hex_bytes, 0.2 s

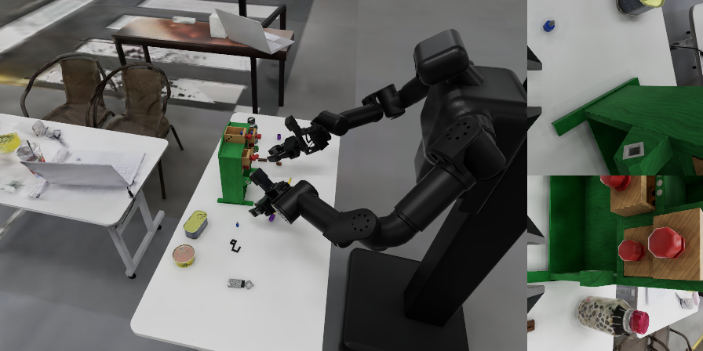R 35 927 1099, -85 52 10, 12 1 99, 37. L -27 991 860, -55 75 36, 53 -2 85, 33. Camera 1042, 0 69 73, 100 0 0

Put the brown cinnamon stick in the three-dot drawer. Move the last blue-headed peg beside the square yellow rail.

7698CA84C8077BC7FAA6F7EB77A80A84F7C07A2AED
